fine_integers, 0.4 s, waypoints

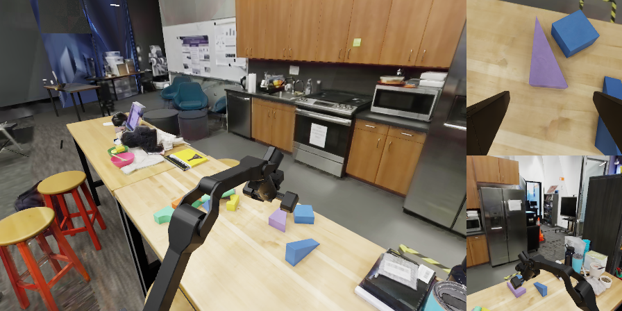R 565 -57 137, 53 -5 -85, -10 -100 0, 86. Camera -104 -313 665, 77 48 -43, 52 -86 -3
56480,-5692,13688,29908,-1500,8585,8578

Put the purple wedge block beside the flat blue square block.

done
